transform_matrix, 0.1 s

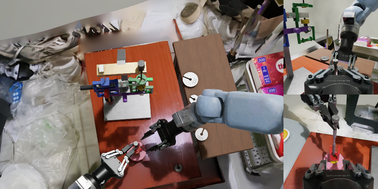R 327 -34 70, -18 69 -70, 97 26 1, 40. L 316 -2 158, 58 -77 -26, -80 -60 0, 8. Camera 108 6 1352, 30 -4 -95, -13 -99 0
right matrix: -0.187 0.966 -0.177 0.327 0.679 0.257 0.688 -0.034 0.710 0.008 -0.704 0.070; gripper: 0.040
left matrix: 0.157 -0.803 0.575 0.316 -0.212 -0.596 -0.774 -0.002 0.965 0.000 -0.264 0.158; gripper: 0.008

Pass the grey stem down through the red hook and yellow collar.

right gripper: 0.041
left matrix: 0.156 -0.802 0.577 0.318 -0.208 -0.598 -0.774 -0.003 0.966 0.001 -0.260 0.159; gripper: 0.000
